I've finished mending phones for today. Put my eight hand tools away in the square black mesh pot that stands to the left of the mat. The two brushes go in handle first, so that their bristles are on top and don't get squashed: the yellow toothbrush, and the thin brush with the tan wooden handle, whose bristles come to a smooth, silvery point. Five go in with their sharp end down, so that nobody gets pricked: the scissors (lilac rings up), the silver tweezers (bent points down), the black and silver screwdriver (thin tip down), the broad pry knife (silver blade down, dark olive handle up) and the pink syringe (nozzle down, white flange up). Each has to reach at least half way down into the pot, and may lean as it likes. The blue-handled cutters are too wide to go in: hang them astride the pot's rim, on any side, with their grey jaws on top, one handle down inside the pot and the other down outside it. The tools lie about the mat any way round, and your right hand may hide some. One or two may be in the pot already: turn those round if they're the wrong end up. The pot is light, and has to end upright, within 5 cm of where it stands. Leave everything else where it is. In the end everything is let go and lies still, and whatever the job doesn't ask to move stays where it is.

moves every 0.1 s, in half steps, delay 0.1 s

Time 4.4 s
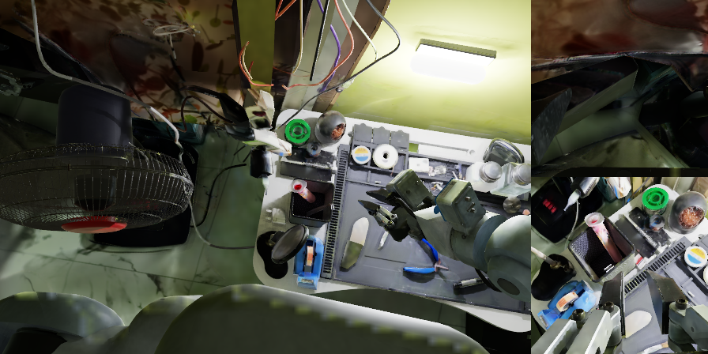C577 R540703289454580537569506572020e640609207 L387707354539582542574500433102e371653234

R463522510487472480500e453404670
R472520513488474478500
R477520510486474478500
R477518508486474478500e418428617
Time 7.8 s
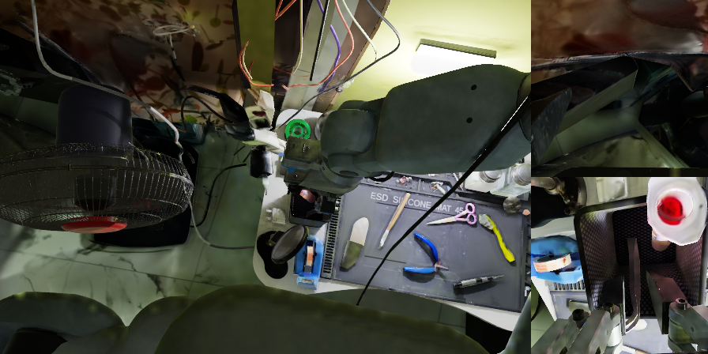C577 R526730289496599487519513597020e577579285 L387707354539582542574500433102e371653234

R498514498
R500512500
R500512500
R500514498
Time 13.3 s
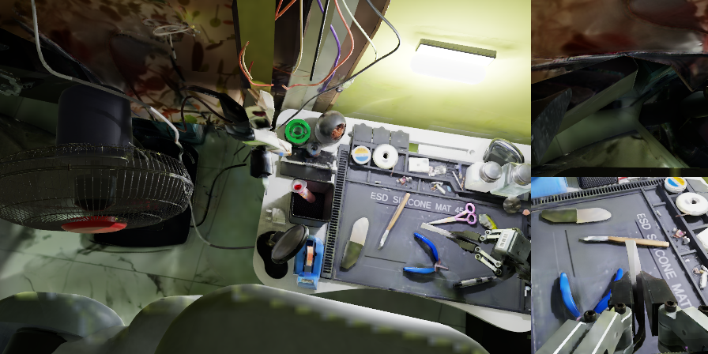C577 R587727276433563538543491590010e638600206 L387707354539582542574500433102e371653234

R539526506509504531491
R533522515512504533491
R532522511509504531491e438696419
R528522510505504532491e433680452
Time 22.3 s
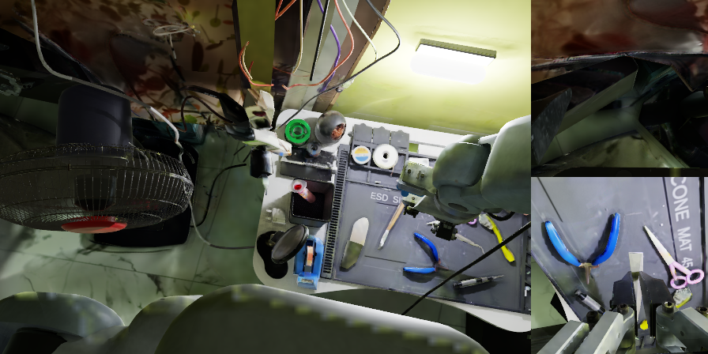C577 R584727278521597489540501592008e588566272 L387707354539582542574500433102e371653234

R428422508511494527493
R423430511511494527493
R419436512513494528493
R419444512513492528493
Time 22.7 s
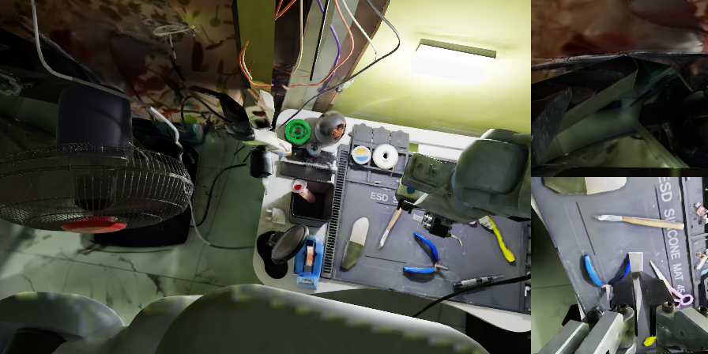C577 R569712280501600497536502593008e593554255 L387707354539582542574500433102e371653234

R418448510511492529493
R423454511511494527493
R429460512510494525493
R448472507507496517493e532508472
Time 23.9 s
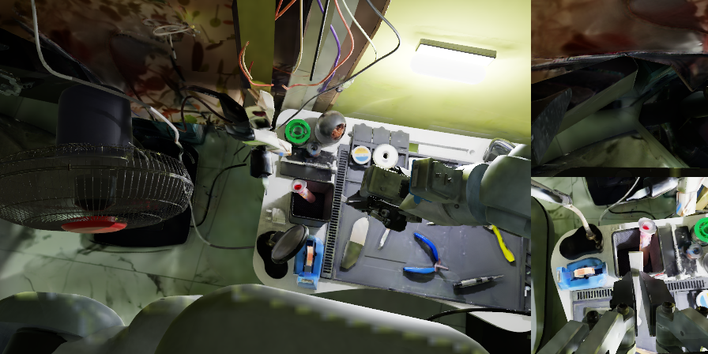C577 R533694286448584514522498598008e614561237 L387707354539582542574500433102e371653234

R474494504509496529493
R476494504511496527493
R481498505511496527493
R481498505509496527493
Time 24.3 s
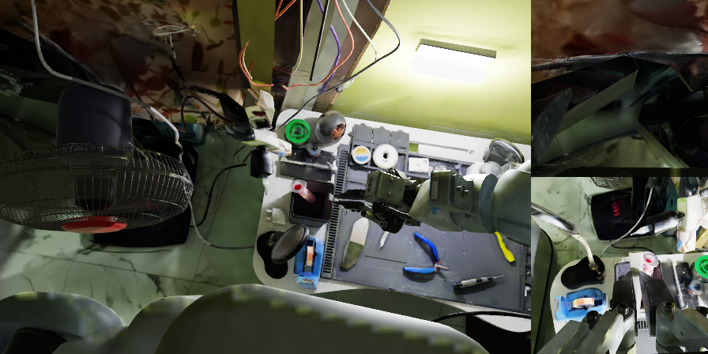C577 R527693286431571517518494598008e623571235 L387707354539582542574500433102e371653234

R491500506505498515493
R491502506504498513493
R487498506507496517493
R489500506507498517493e522546500
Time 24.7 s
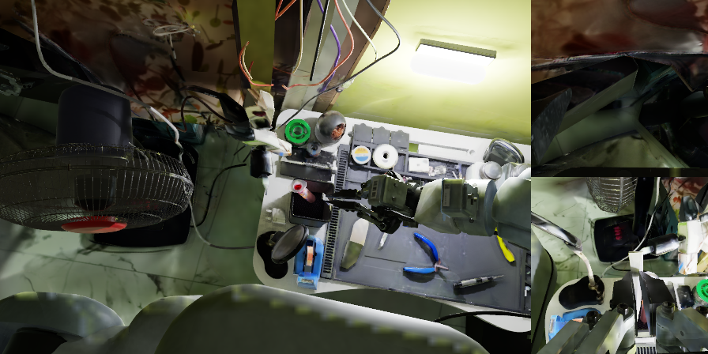C577 R524693287422560518516492598008e628579236 L387707354539582542574500433102e371653234

R489500508507498515493e517540503
R487502506504498513493
R489504506504498512493
R493502505503500508493
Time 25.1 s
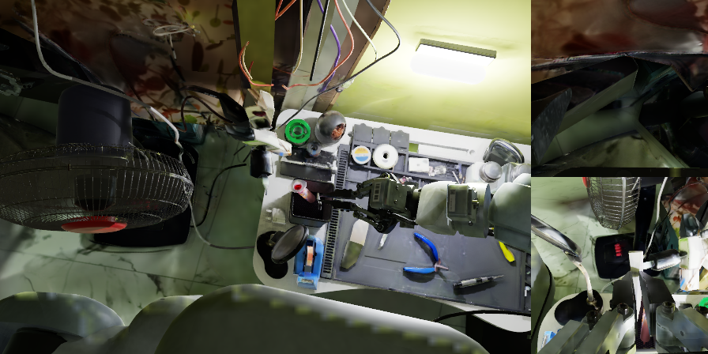C577 R521693287416551518515490598008e631586237 L387707354539582542574500433102e371653234

R497500507
R499498504
R501498504
hold
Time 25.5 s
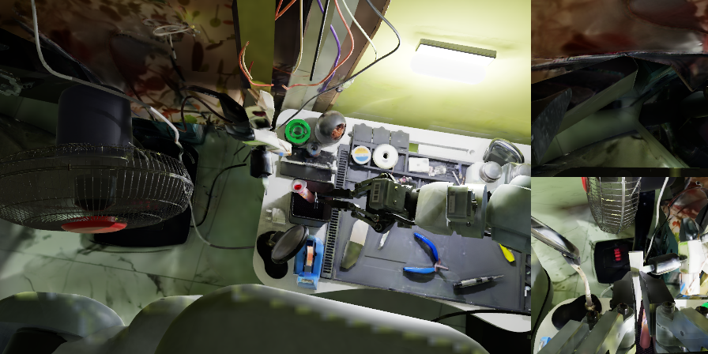C577 R520693288415549518515490598008e631588238 L387707354539582542574500433102e371653234

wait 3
R486498498
R473500494
R476520490498498498493
R488538492497498496493
R495556497497498494493
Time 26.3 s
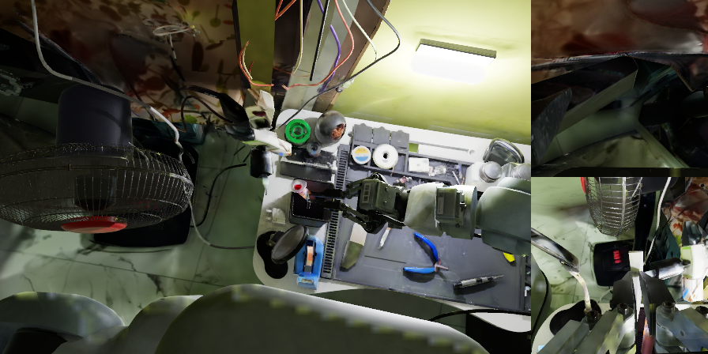C577 R517695287415549519516489598008e630589242 L387707354539582542574500433102e371653234

R496566499497500494493
R498568498499500494493e494544539
R498562498499498494493e495542531
R498544500
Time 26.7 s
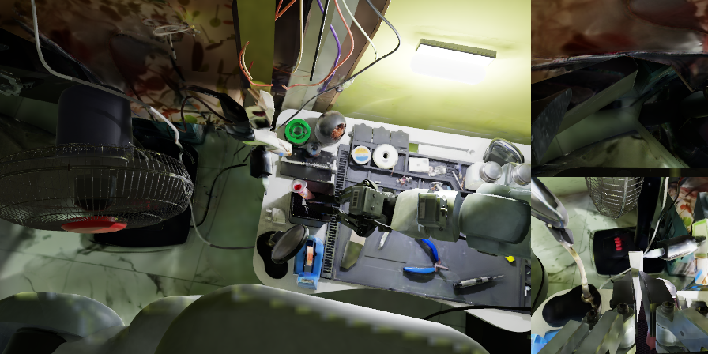C577 R516707287417552518515490598008e628595250 L387707354539582542574500433102e371653234

R498534500497500496493
R498532500
R498530498
R498524498499500496493
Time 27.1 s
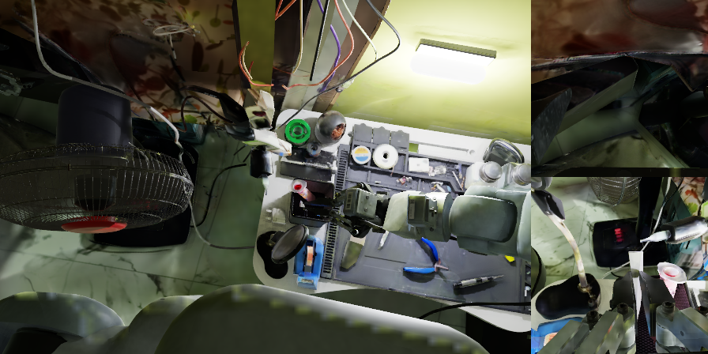C577 R516714288418554518515490598008e627600254 L387707354539582542574500433102e371653234

R498514498
R498510498
R497514496
R498516498
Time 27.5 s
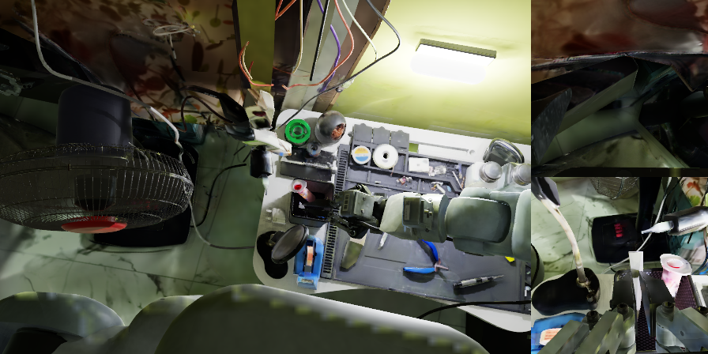C577 R516717288418555518515490598008e627602256 L387707354539582542574500433102e371653234

R498514498
R498514498
R498510498
R498506498500498498514
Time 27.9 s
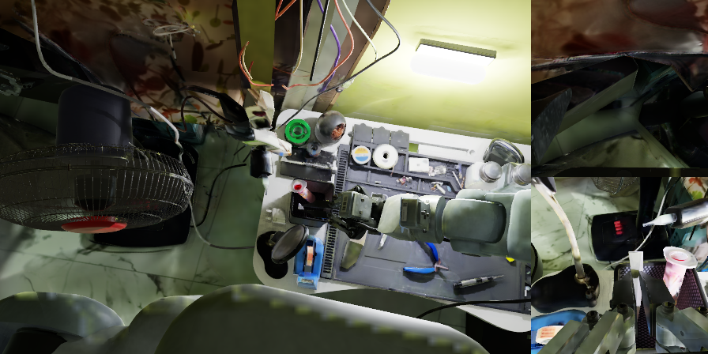C577 R516720288419555518515490598008e626603257 L387707354539582542574500433102e371653234

R498502500500498498509
R500500500500498498507
hold
hold
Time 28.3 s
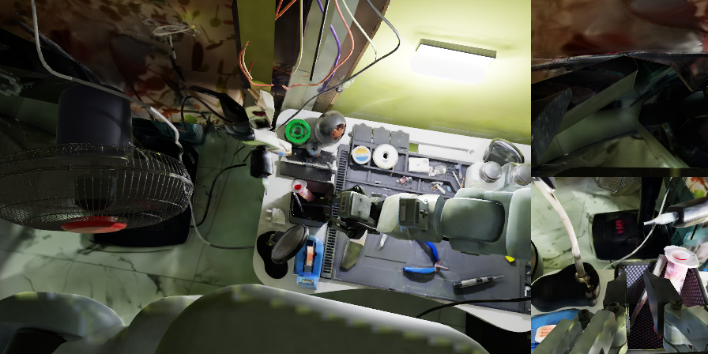C577 R516720288419556517514490598016e626604258 L387707354539582542574500433102e371653234

hold
hold
hold
R508492497
R513482496
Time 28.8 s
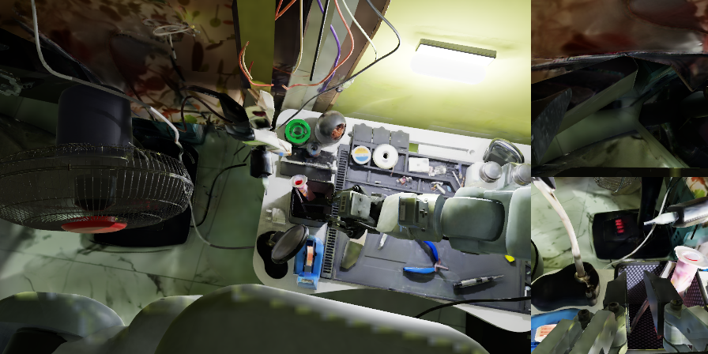C577 R516720288419556517514490599016e626603257 L387707354539582542574500433102e371653234

R526466496
R531454493
R550462494510494496513
R564474493519486491513
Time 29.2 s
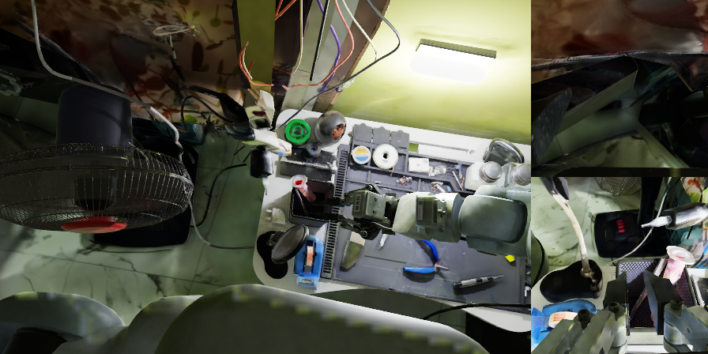C577 R522714286419557516512489599017e629597250 L387707354539582542574500433102e371653234

R557486499518488489509
R557492501518486489500e521488442
R566498495518482487500e522494438
R561500502516488489500
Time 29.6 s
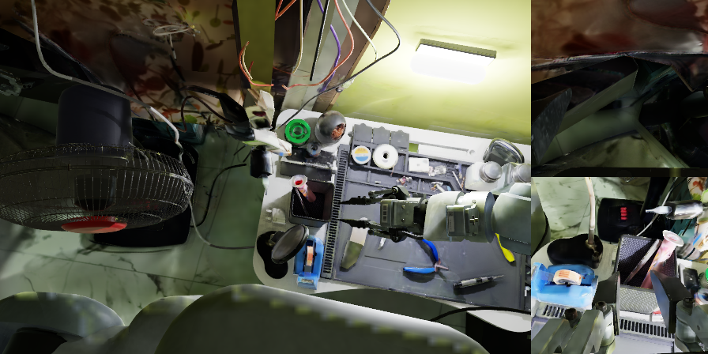C577 R534712285422561514499476597028e632592239 L387707354539582542574500433102e371653234

R560502504516486487500
R567506499516480485500
R560504504514486487500
R560506504514486486500e513506455
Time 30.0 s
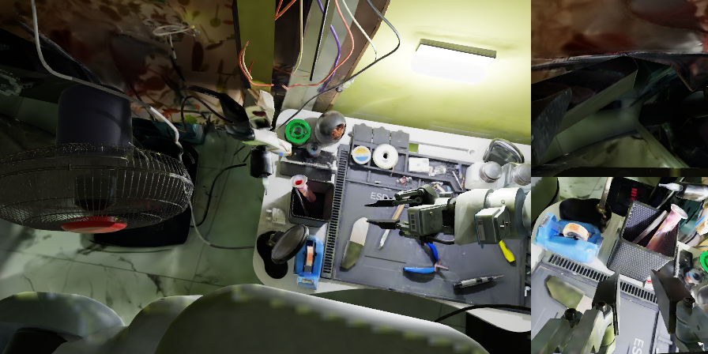C577 R546713284427567512485466593028e634591230 L387707354539582542574500433102e371653234

R566508497513480484500e514510451
R555504503512484488500
R558506505512484486500
R567512499511478482500
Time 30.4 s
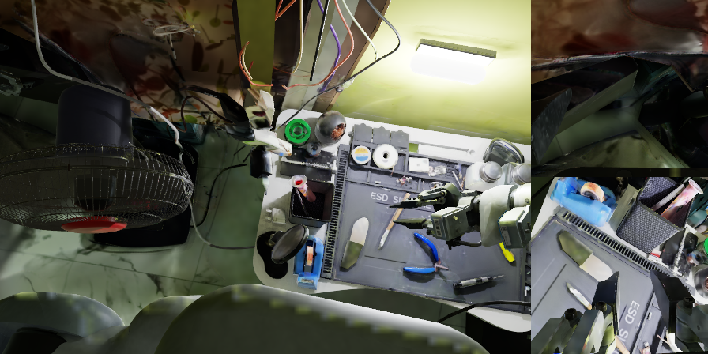C577 R558714284433574509469461587028e636591223 L387707354539582542574500433102e371653234

R555508501510484486500
R555508501508484485500e506510477
R564512497509476482500e507512479
R552508506508482487500
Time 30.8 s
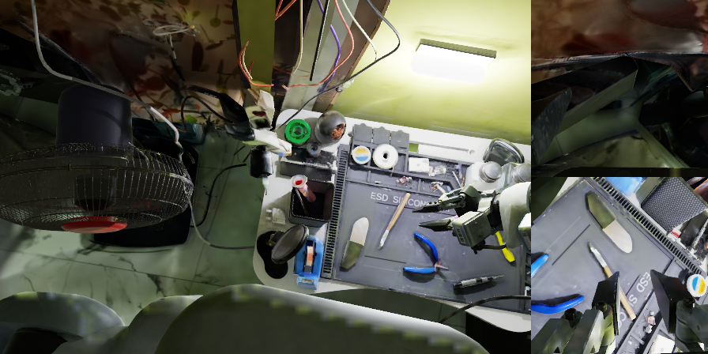C577 R570717283441581505452461578028e636591220 L387707354539582542574500433102e371653234

R551508504506482487500
R562512498507474481500
R551510502506482485500
R549510502504482487500
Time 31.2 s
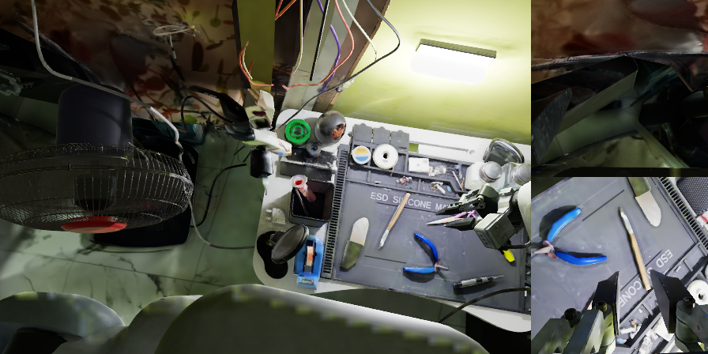C577 R582719282451587500436464568028e636591220 L387707354539582542574500433102e371653234

R562516498503474481500
R549512502502480486500
R545510501500478488500
R556516497499470484500
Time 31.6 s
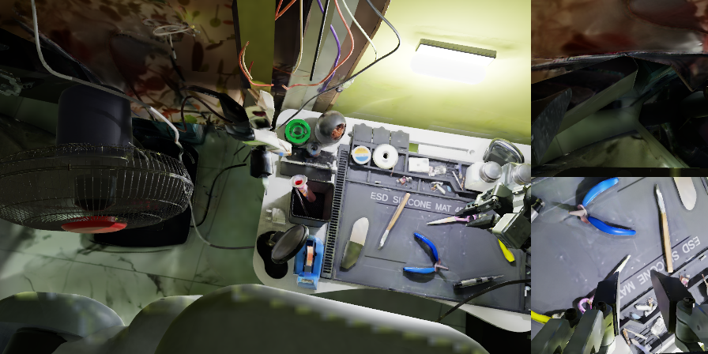C577 R592721282461592495423470557028e635589223 L387707354539582542574500433102e371653234

R559518498499466480500
R554518495497466480500
R547516492495466481500
R543516491493464483500e449464584
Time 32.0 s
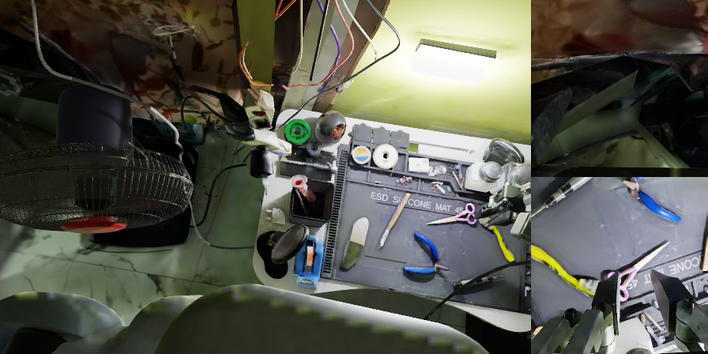C577 R603724282476596487409482536028e629583235 L387707354539582542574500433102e371653234

R533514492491464485500e445470584
R533514492491464485500
R527514493492464487500
R519512495490462489500e452492565
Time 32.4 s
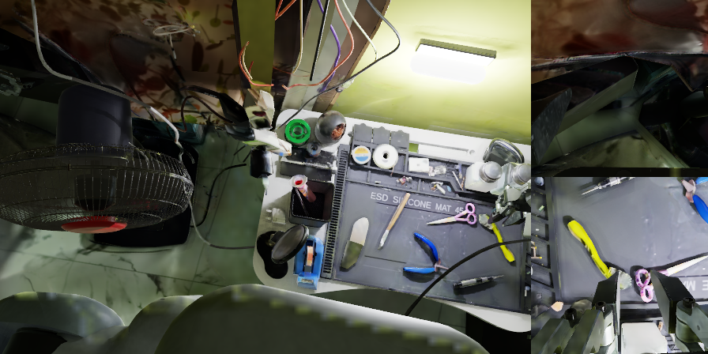C577 R611727281491597478401494511028e620578250 L387707354539582542574500433102e371653234

R518512497488462492500e446492568
R521512494488462492500
R513510494493478495500
R505508495494482499500e458496541
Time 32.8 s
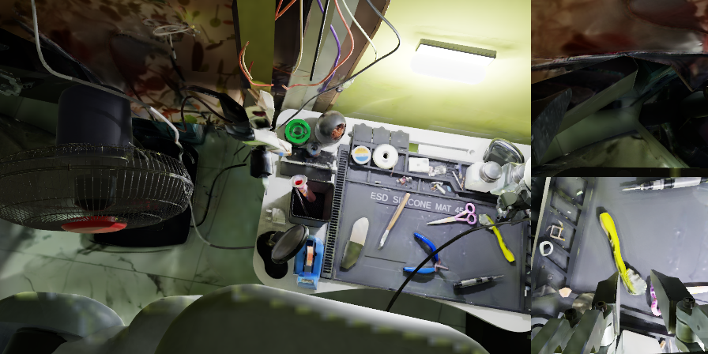C577 R615729281504596471401500486028e612577261 L387707354539582542574500433102e371653234

R510508496493478497500e444494552
R515508495491476495500
R511512492491480497500
R507514495494482499500e452506542
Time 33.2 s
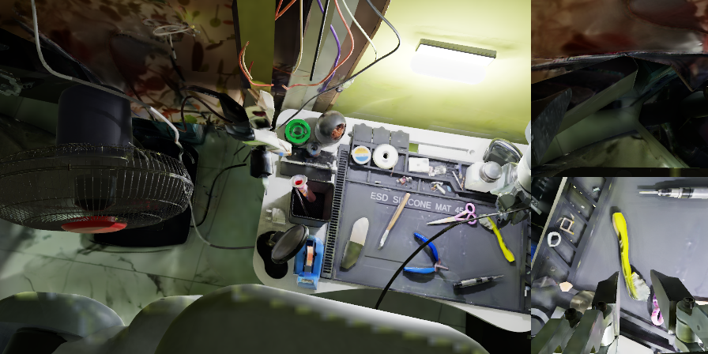C577 R616731280511594468404501471028e604577268 L387707354539582542574500433102e371653234

R504512497494480499500e439504549
R510508496493484497500
R505506495496494501500
R501502496e487500508
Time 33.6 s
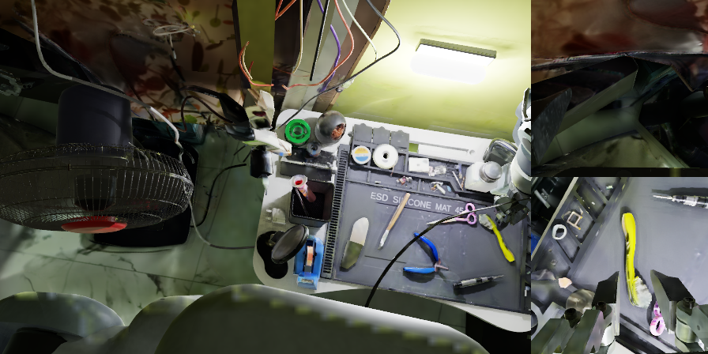C577 R617732280515593466408500461028e597578275 L387707354539582542574500433102e371653234

Re487498508
hold
hold
hold
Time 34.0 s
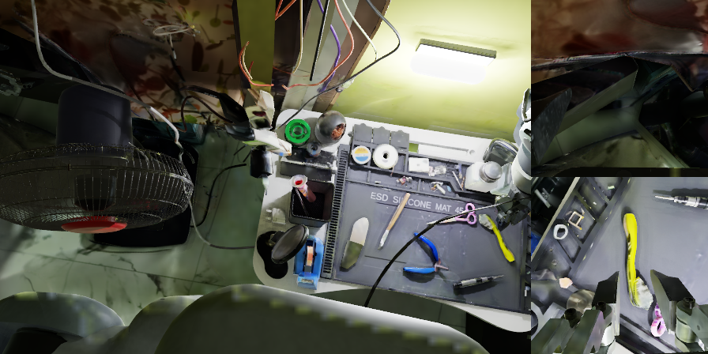C577 R618732280515593466408500460028e595578276 L387707354539582542574500433102e371653234

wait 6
R502520498500502500500
R505534493
R505534495e486526523
R504526499502502500500e479520522
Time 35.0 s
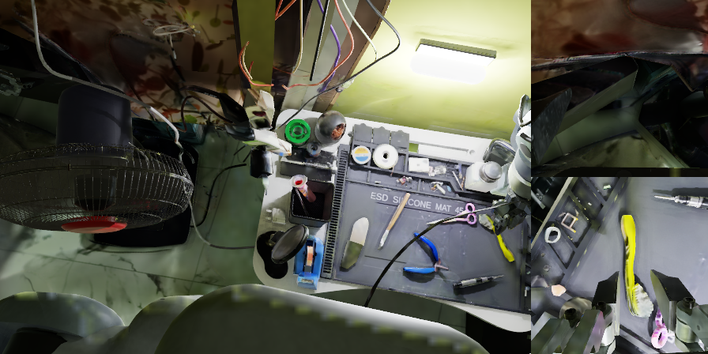C577 R618737279514593465408499461028e595581277 L387707354539582542574500433102e371653234

R508520499
R508518497
R506516499
R504510501
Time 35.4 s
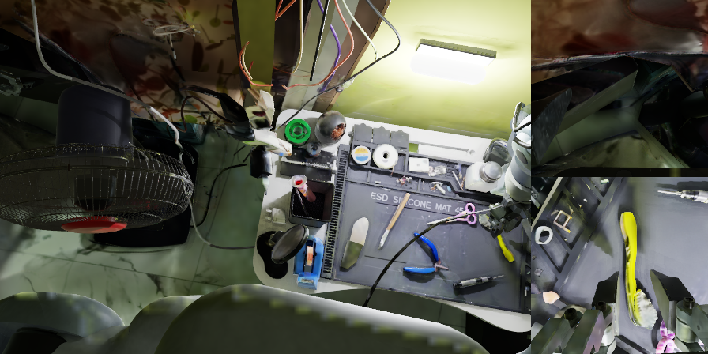C577 R618741278514593465408499461028e593584280 L387707354539582542574500433102e371653234

R502510502
R502512502e493510509
R502514500e493512509
R504506501
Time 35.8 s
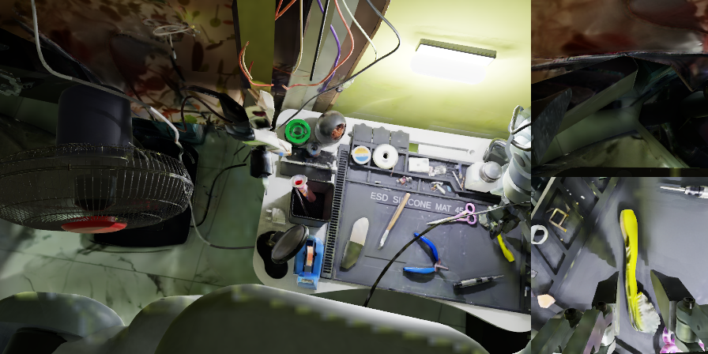C577 R618743277514593466408499462028e593586281 L387707354539582542574500433102e371653234

R502504502
R503504504
R503504504500502498472
R503502504500502498472
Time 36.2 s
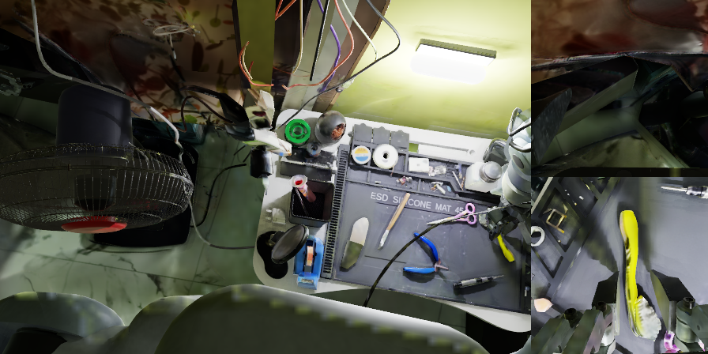C577 R618744277514593465408499462023e593587282 L387707354539582542574500433102e371653234

R503500504500500500482
R501500504502500500492
R501500504502500500492
R500500502500500500492
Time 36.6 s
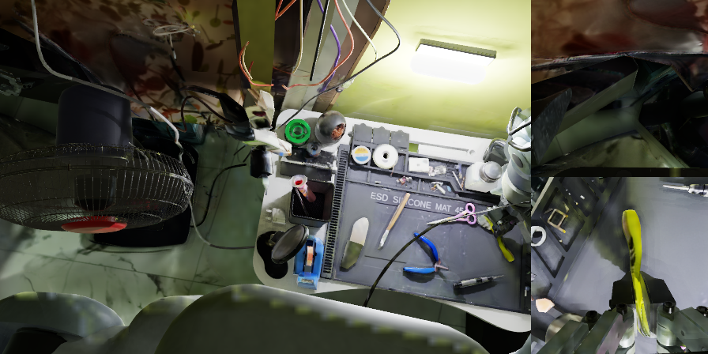C577 R619744277514593465407500462008e593588282 L387707354539582542574500433102e371653234

hold
hold
hold
R498480500502498502492
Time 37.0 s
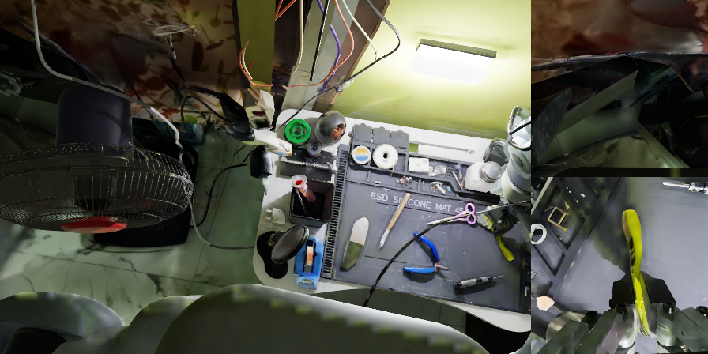C577 R619744278514593465407500462008e593587282 L387707354539582542574500433102e371653234

R494460501
R478436504510492511492
R462424502513486518492
R436418503516486522492
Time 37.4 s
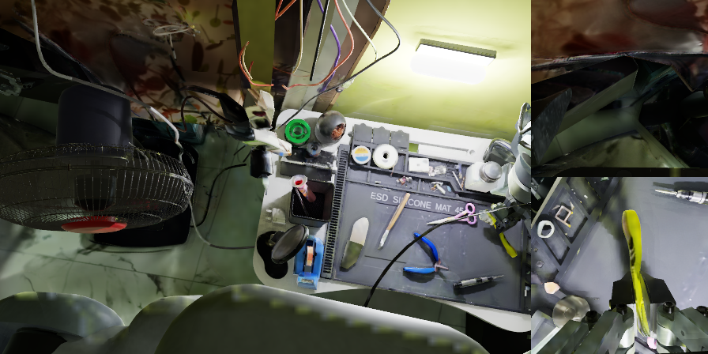C577 R616736279511595470410497457008e593578277 L387707354539582542574500433102e371653234

R416420506516486522492
R416438506513486520492e511432433
R426454504513488516492e517454442
R430464504511490514492
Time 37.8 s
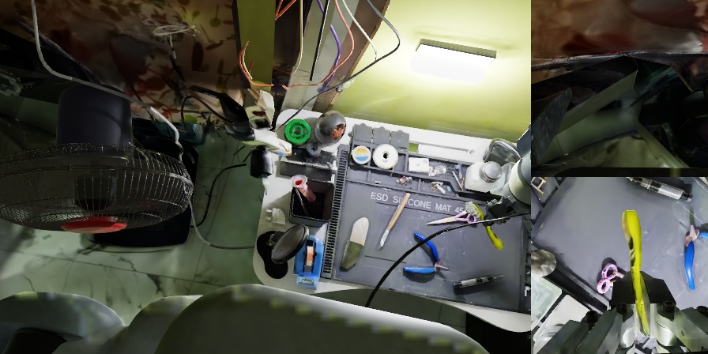C577 R601722281500598481415490448008e594563265 L387707354539582542574500433102e371653234

R452474504508494509492
R450478504508494509492
R440476506508492511492
R428470508511490514492e510478464
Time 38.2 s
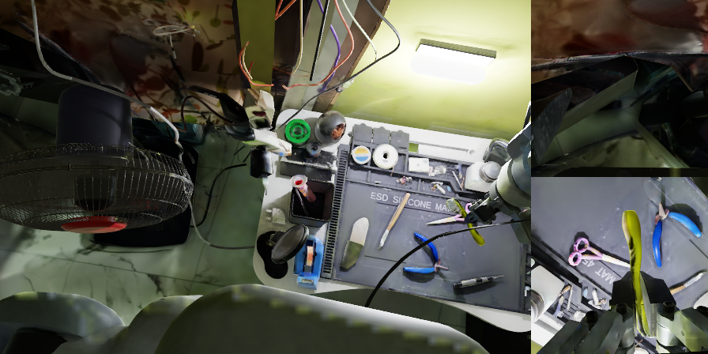C577 R590717282494599487419487443008e595558258 L387707354539582542574500433102e371653234

R450478504508492509492e511486472
R448482505508492509492
R438480506508490511492
R426478508511490514492
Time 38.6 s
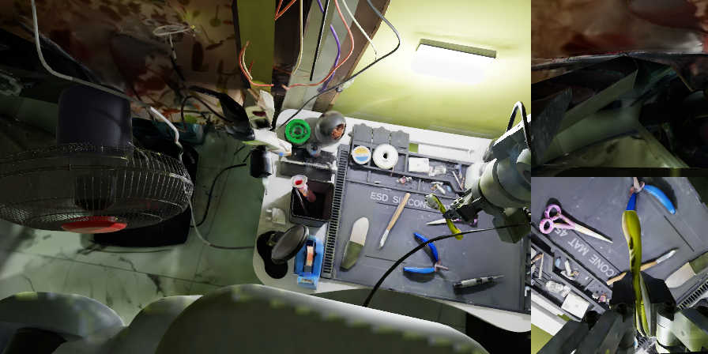C577 R579712283487599492424485437008e596555253 L387707354539582542574500433102e371653234

R450484506508492509492
R450486504508492509492
R437484509510492512492
R424482509511490514492
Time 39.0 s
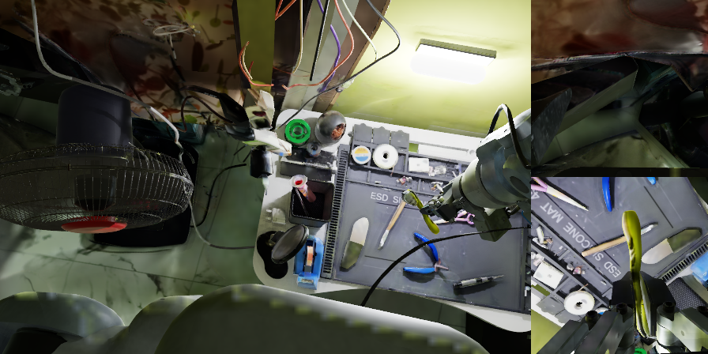C577 R567709285480598497429483432008e596553251 L387707354539582542574500433102e371653234

R450488504508494509492
R450488504508492511492
R436486507511488514492
R440488506510490512492e521510492
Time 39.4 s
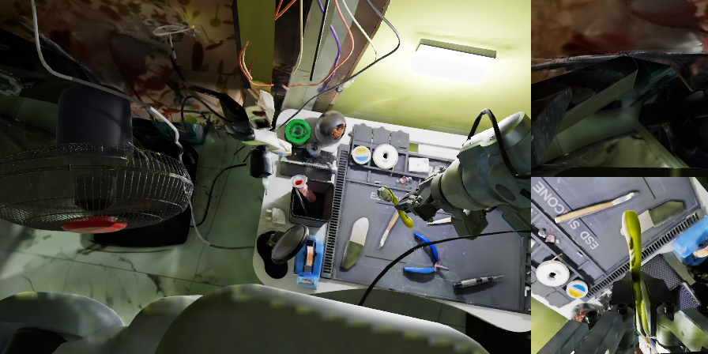C577 R555706287471596502435482426008e598553249 L387707354539582542574500433102e371653234

R442490504513488514492e529516493
R436492503515484520492
R436492503516484522492
R444494503516484522492
